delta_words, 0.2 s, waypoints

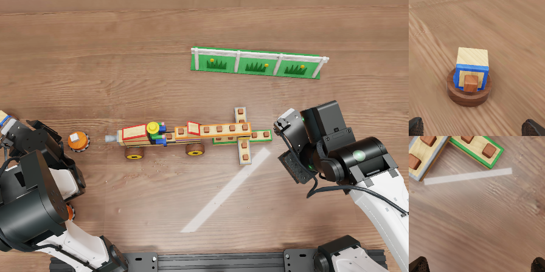R 201 736 218, -13 93 33, 79 -11 61, 58. L -463 828 299, -75 32 58, 58 -10 81, 58. Camera 903, 0 94 33, 100 0 0

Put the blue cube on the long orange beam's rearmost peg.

R right 0 close 1 L down 15 near 1 tipnear 3 tipleft 4 close 1
